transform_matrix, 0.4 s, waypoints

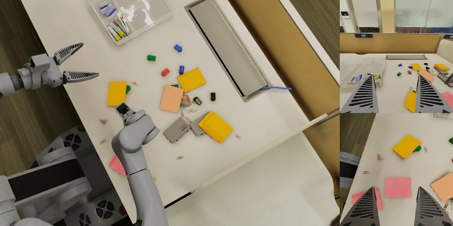R 372 -15 75, -6 24 -97, 97 23 0, 118. L 341 258 200, 93 0 -36, 0 -100 0, 119. Camera 364 -300 1330, 12 21 -97, 88 -48 0
right matrix: -0.223 0.973 -0.057 0.372 0.944 0.230 0.235 -0.015 0.242 -0.001 -0.970 0.075; gripper: 0.118
left matrix: 0.363 0.002 0.932 0.341 0.000 -1.000 0.001 0.258 0.932 0.000 -0.363 0.200; gripper: 0.119

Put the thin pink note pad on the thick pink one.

right matrix: -0.222 0.974 -0.049 0.374 0.945 0.228 0.234 -0.012 0.239 0.006 -0.971 0.064
